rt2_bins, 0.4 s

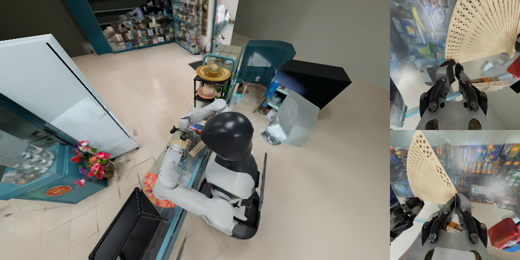R 462 -213 32, 12 18 -98, 1 -98 -18, 0. L 403 -79 11, 7 -35 -94, -1 -94 35, 0. Camera 84 307 1041, 25 -54 -80, -91 -41 -1

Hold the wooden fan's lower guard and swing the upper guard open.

0 134 107 127 128 128 128 255 128 129 126 129 128 128 255
